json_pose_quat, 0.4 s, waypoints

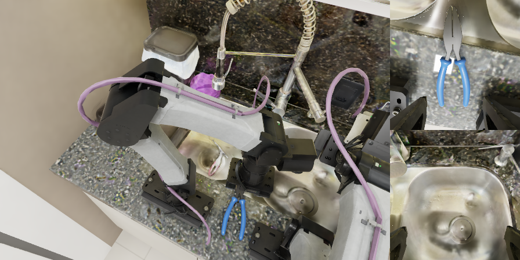R 232 -168 358, 71 0 -71, 0 -100 0, 89. L 76 0 260, -2 1 -100, 23 -97 -1, 50. Camera -200 -4 876, 51 27 -82, 47 -88 0
{"right": {"position": [0.232, -0.168, 0.358], "rotation": [0.001, -0.923, -0.002, -0.384], "gripper": 0.089}, "left": {"position": [0.076, 0.000, 0.260], "rotation": [0.005, -0.993, -0.114, 0.009], "gripper": 0.050}}

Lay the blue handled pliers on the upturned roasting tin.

{"left": {"position": [0.068, 0.004, 0.170], "rotation": [0.008, -0.993, -0.116, 0.005], "gripper": 0.062}}
